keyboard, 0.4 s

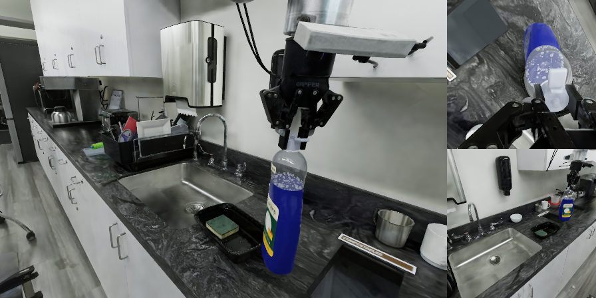R 126 95 385, -3 99 11, -99 -1 -15, 30. Camera 437, 1 28 96, 100 -3 0

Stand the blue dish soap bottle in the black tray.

> a19 f2 w38 e11 x30
